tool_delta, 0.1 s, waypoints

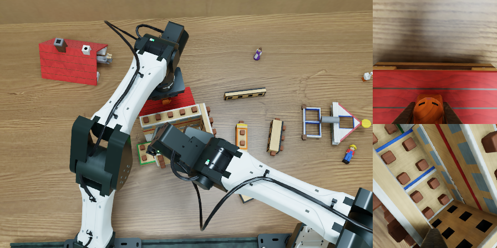R 9 748 217, -11 87 49, 32 -43 84, 0. L -59 796 374, -3 100 8, 97 1 23, 19. Camera 906, 0 94 34, 100 0 0

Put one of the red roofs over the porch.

R484484518507493497500 L501501493499501499481
